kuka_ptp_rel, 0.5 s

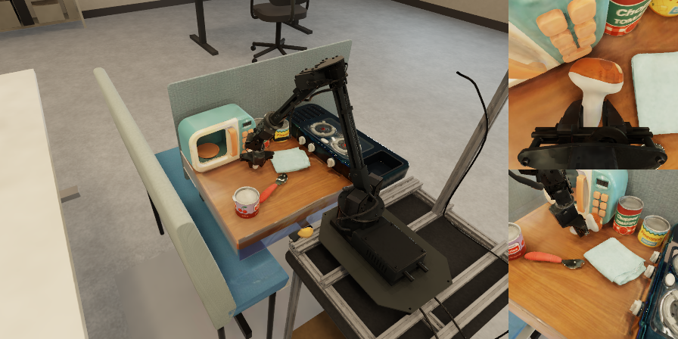R joints 17 24 27 -33 21 -112, 351 66 33, 36 -13 -93, -36 -93 -1, 21. Camera -306 438 664, 66 -37 -66, -49 -87 0

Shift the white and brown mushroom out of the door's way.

PTP_REL {A1 -0.05, A2 1.15, A3 -0.15, A4 -2.34, A5 -1.69, A6 0.92}
GRIP(13.1)
